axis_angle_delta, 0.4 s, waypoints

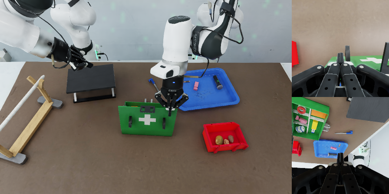R 464 -239 299, -24 61 -75, -94 -35 2, 0. L 631 79 203, 43 -3 -90, -9 -100 -1, 0. Camera 1034 -25 847, -60 1 -80, 1 100 1

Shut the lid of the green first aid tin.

right position: 0.0 0.0 0.0; rotation: -0.26 -0.57 0.78 0.2
left position: -7.2 0.5 -2.8; rotation: -0.08 0.94 0.34 4.6
